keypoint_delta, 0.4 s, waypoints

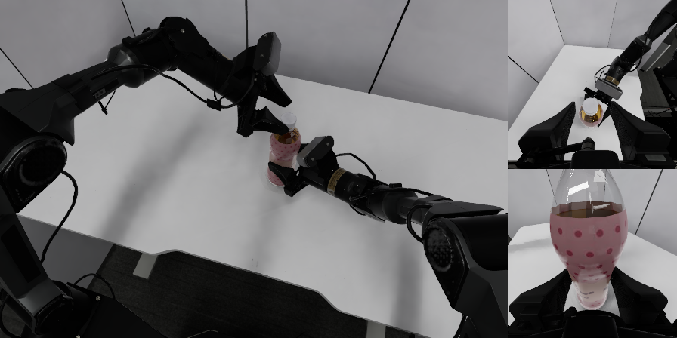R 66 607 383, -71 33 62, 66 1 75, 61. L 51 457 381, 78 62 -11, -14 -1 -99, 59. Camera 696, 0 86 50, 100 0 0

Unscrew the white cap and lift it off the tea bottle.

R500500500527501531473500469 L513512499504501509500499501
